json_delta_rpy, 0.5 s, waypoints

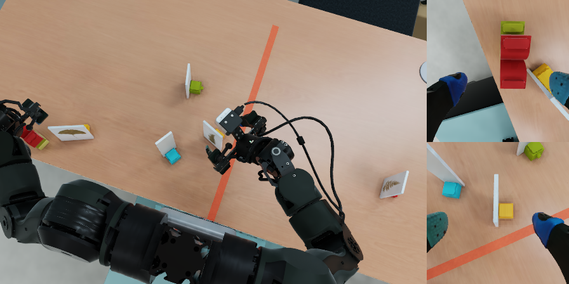R 280 27 139, 26 65 -71, 91 -41 -4, 87. L 133 500 119, 7 22 -97, 94 -35 -1, 87. Camera 21 -35 1050, 25 8 -96, 31 -95 0

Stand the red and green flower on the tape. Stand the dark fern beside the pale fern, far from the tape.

{"right": {"position": {"x": 4.9, "y": -2.3, "z": 1.3}, "rotation": {"roll": 0.0, "pitch": 0.1, "yaw": 0.1}, "grip": 0.96}, "left": {"position": {"x": 4.8, "y": 5.1, "z": 6.7}, "rotation": {"roll": 1.3, "pitch": -1.1, "yaw": -0.3}}}
